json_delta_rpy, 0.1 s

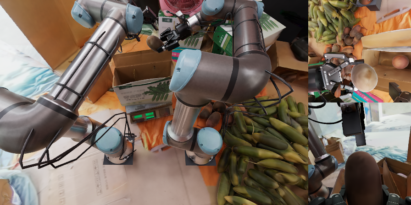R 429 10 547, -29 86 -41, 95 23 -18, 61. L 424 53 623, 10 -49 -86, -16 85 -50, 87. Camera -198 5 1128, 47 3 -88, 1 -100 -2

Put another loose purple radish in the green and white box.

{"right": {"position": {"x": 0.2, "y": -0.3, "z": -0.1}, "grip": 0.24}, "left": {"position": {"x": 0.3, "y": -2.3, "z": -4.4}}}
